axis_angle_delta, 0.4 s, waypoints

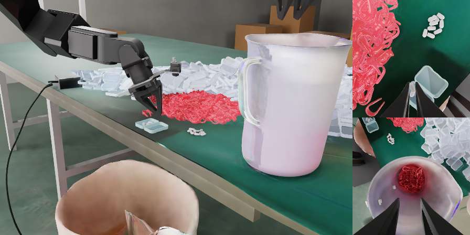R 451 -318 300, 9 24 -97, 94 -34 0, 33. L 374 0 38, 27 -29 -92, -74 -67 0, 9. Camera -161 -726 337, 60 73 -33, 77 -63 1

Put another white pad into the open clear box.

right position: 0.0 0.0 0.0; gripper: 3.4
left position: -1.1 1.8 -0.5; rotation: -0.02 0.00 -1.00 4.4; gripper: 0.0
